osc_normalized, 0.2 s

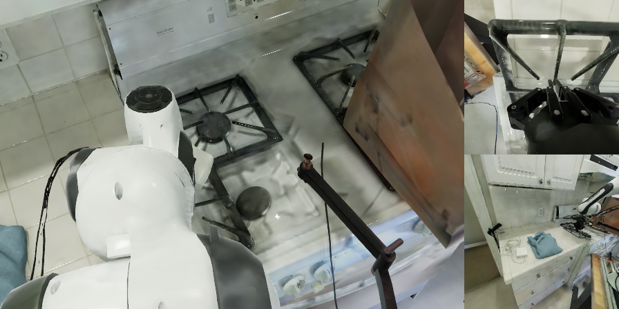R 361 339 66, -2 -2 -100, 48 87 -3, 9. Camera 19 -39 1013, 46 31 -83, 56 -83 0

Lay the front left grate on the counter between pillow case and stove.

[-0.098, 0.071, -0.008, -0.005, 0.007, 0.007, 1.00]
